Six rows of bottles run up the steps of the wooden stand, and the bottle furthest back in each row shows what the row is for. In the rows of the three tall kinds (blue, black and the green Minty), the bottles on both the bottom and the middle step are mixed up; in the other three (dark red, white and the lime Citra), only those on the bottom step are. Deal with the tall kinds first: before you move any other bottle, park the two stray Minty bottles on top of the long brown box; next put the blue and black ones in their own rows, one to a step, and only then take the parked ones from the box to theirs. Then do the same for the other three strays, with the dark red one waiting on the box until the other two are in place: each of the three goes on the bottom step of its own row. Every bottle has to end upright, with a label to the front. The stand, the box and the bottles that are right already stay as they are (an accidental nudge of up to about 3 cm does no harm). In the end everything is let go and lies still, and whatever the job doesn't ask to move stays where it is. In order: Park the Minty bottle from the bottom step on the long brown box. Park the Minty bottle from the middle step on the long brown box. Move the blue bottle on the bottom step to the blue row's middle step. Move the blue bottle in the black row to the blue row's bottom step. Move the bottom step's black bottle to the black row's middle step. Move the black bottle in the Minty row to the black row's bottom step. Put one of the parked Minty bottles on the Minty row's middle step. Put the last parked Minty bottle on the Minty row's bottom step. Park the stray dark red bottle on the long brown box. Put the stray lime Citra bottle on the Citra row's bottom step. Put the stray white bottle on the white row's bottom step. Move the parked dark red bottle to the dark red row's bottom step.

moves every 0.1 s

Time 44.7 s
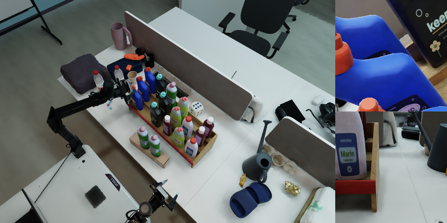C558 R508803319575502566566502425089 L450773465577527558537555425057

L482484476
L487482472501501499500
L500487468499503498500
L510490467496504498500
L517493468494505498500
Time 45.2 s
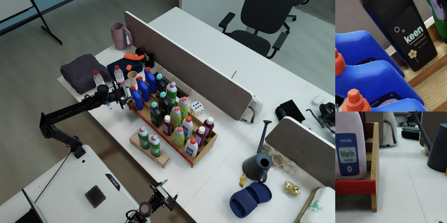C558 R508803319575502566566502425089 L449767451580527553534553422057

L520492470494504497500
L522491472495503496500
L523492473495503497500
L524494474495502497500
L524493475495502497500
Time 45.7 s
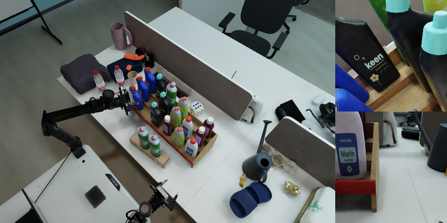C558 R508803319575502566566502425089 L460765437585528545530545416057

L514495485497501498500
L512494487498501498500
L514494486
L516494484498501498500
L510495491
